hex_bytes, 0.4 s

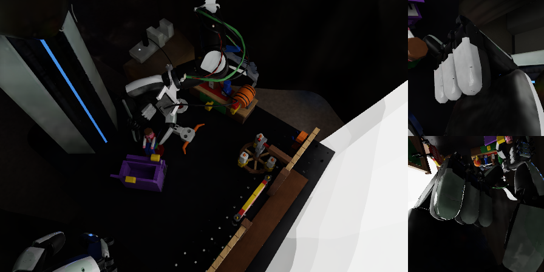R -202 452 65, -17 31 94, -95 -32 -6, 17, tips 38 93 69, 39 51 73, 24 75 5, 40 72 -8, 55 71 -20. L -135 601 320, -7 78 -62, -99 2 14, 37, tips 17 -104 82, 17 -40 84, 14 -73 18, 31 -74 7, 48 -74 -3. Camera 665, 0 88 48, 100 0 0

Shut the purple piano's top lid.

7E86F195B8149FD72FDD88008008008008008008008008008008008008008008008677E566380880680F8B0800800800800800800800800800800800800800800800
